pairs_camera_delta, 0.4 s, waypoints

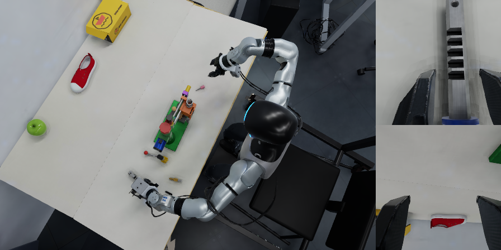R 98 -237 1081, -52 11 84, -20 95 -25, 51. L -200 255 1102, -52 -23 82, 63 -75 19, 35. Camera 1159, 0 -24 -97

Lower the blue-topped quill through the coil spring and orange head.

R: position x=+0 y=+0 z=+0 rotation rx=+0.0 ry=+0.0 rz=+0.0 grip=+1 | L: position x=-9 y=-6 z=+16 rotation rx=-0.3 ry=+0.2 rz=+0.5 grip=-1
